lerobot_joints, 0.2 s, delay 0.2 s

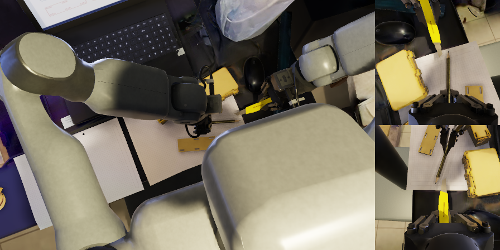R joints 59 42 -148 123 48 -8 -10, 251 -214 40, -3 31 -95, 100 8 0, 20. L joints 147 85 -73 -108 -77 32 -2, 251 -69 28, -6 -26 -96, -97 26 -1, 7. Camera 66 57 1283, 15 -5 -99, -31 -95 0
{"right_j1.pos": 59.2, "right_j2.pos": 41.6, "right_j3.pos": -147.8, "right_j4.pos": 122.9, "right_j5.pos": 48.3, "right_j6.pos": -7.6, "right_j7.pos": -9.6, "right_grip.pos": 22, "left_j1.pos": 147.0, "left_j2.pos": 85.1, "left_j3.pos": -72.7, "left_j4.pos": -107.7, "left_j5.pos": -77.1, "left_j6.pos": 31.8, "left_j7.pos": -1.8, "left_grip.pos": 8}

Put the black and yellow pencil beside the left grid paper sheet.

{"right_j1.pos": 59.0, "right_j2.pos": 39.6, "right_j3.pos": -146.7, "right_j4.pos": 122.9, "right_j5.pos": 47.0, "right_j6.pos": -9.0, "right_j7.pos": -10.9, "right_grip.pos": 10, "left_j1.pos": 143.2, "left_j2.pos": 78.2, "left_j3.pos": -66.8, "left_j4.pos": -114.7, "left_j5.pos": -71.5, "left_j6.pos": 28.6, "left_j7.pos": -1.6, "left_grip.pos": 0}
